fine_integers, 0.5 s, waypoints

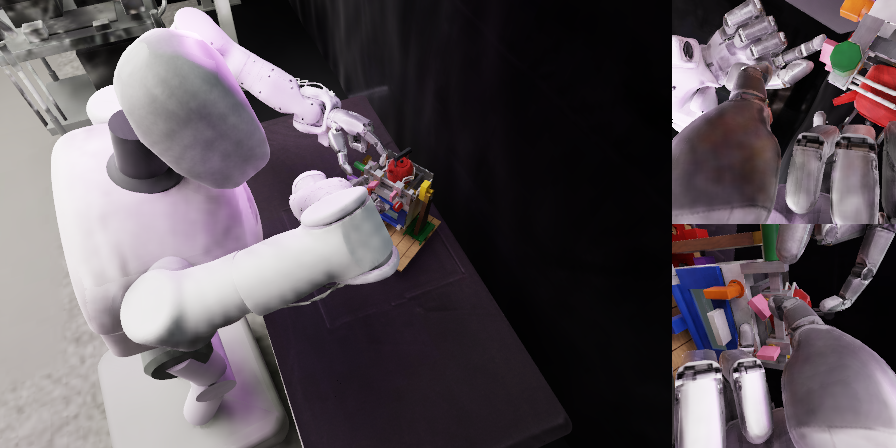R 464 38 208, 55 73 -41, -21 59 78, 28, tips -51 -75 196, -47 -111 196, -27 -77 96, -7 -80 91, 11 -88 81. L 469 79 249, -8 -84 -54, 93 -25 26, 68, tips -57 57 196, -57 137 197, -27 77 97, -6 80 92, 12 87 83. Camera 120 -559 1063, 22 52 -83, 92 -40 -1
46415,3818,20772,1085,22186,11949,2838,-5097,-7468,19605,-4705,-11081,19555,-2712,-7735,9641,-656,-7980,9106,1104,-8793,8101,46866,7858,24896,18697,12380,-7737,6799,-5729,5692,19639,-5732,13696,19715,-2723,7713,9716,-648,8045,9239,1205,8727,8328

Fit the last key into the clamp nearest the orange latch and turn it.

43196,3089,21789,5116,23348,15041,3109,-5090,-7480,19601,-4700,-11069,19552,-2704,-7723,9655,-662,-7989,9095,1099,-8801,8095,46881,7856,30949,18694,12396,-7755,7028,-5717,5749,19642,-5717,13662,19716,-2724,7714,9715,-649,8046,9238,1196,8741,8315
